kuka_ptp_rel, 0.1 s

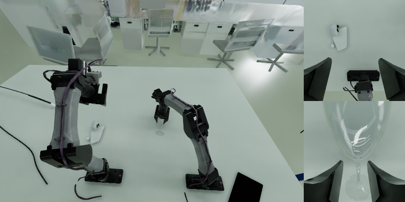R joints 32 133 110 -64 1 41, 355 -29 35, 4 0 -100, -15 -99 -1, 43. L joints 11 86 110 -87 5 11, 279 321 315, 47 0 -88, -2 -100 -1, 87. Camera -107 28 848, 62 1 -78, 6 -100 3

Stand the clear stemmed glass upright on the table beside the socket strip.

R: PTP_REL {A1 0.00, A2 0.08, A3 -0.59, A4 0.32, A5 0.01, A6 -0.03}
R: GRIP(43.4)
